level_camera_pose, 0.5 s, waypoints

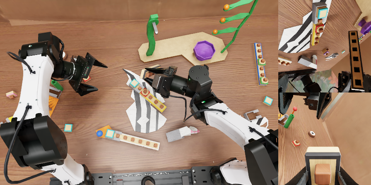R 26 656 309, -90 14 42, 25 -61 75, 31. L -144 673 304, 72 68 10, 42 -55 72, 88. Camera 888, 0 94 34, 100 0 0
R506664327410514542525439575031 L464668326572568510542445572088

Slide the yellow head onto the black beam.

R506664327410513542525439575000 L413668310531593522566463566088
